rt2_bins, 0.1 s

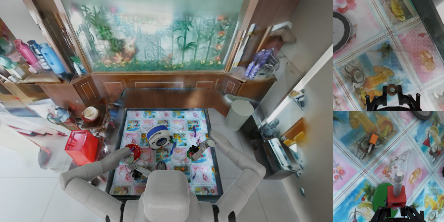R 454 -190 70, 1 48 -88, 61 69 39, 16. L 279 216 41, -13 -23 -96, -90 44 2, 20. Camera -72 14 1237, 64 0 -77, 2 -100 1

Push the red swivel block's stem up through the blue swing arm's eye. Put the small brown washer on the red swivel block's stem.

0 126 139 125 137 140 115 255 137 116 141 127 129 135 255
